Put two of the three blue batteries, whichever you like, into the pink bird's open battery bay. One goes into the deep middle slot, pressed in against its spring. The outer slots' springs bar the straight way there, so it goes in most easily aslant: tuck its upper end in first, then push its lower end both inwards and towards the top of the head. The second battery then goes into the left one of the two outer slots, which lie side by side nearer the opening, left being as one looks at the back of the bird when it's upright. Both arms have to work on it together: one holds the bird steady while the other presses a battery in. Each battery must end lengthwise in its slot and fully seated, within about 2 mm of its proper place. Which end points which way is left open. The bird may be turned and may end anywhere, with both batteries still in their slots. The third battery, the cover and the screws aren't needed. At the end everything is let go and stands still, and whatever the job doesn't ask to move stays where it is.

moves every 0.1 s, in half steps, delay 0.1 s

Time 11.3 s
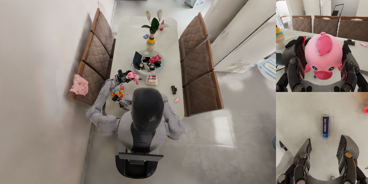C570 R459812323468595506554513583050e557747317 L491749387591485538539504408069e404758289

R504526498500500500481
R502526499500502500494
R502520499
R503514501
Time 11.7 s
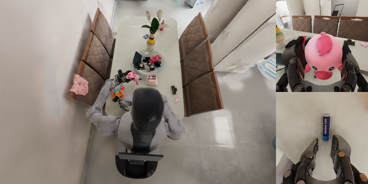C570 R459817322468595506554513583026e557749316 L491749387591485538539504408069e404758289

R501508502
R501506502
R501504502499500498474
R501502502500500500474
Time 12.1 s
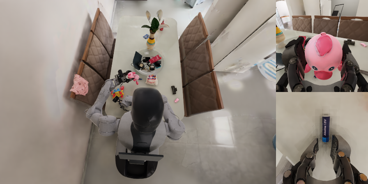C570 R459818322468595506554513583020e557750316 L491749387591485538539504408069e404758289

R501500502500500500486
R503500501500500500488
R503500501499500498488
R503500501500500500488
hold
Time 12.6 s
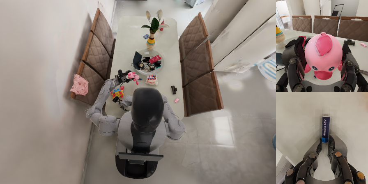C570 R459818322468595506554513583012e556750316 L491749387591485538539504408069e404758289

hold
hold
hold
R501490502
R502480504
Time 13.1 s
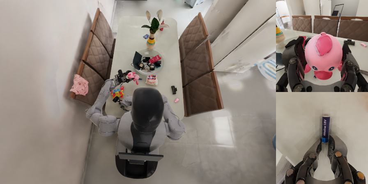C570 R459818322468595506554513583012e557749316 L491749387591485538539504408069e404758289

R507454510
R516434515 Le487484506
R544416532509492505490 Le486482507
R570408547515486508490
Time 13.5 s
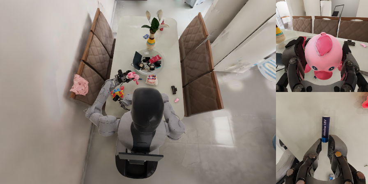C570 R462809324468595505553513584012e561745318 L491749387591484538539504408069e403757290

R591402557515484508490
R595400557515484508490
R597400561516484510490e615434506
R599402560516484510490e615432495 Le486482507
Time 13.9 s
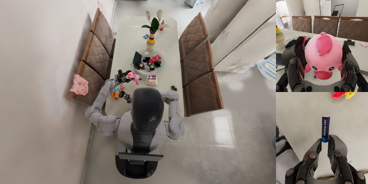C570 R479790333461592509540508591012e581736322 L491749387591485538539504408069e402756290

R599400564518486509490 Le486480507
R597398561518486509490
R599400560517486508490 L512498492500506496490
R599400560515486508490 L524498485500512491490
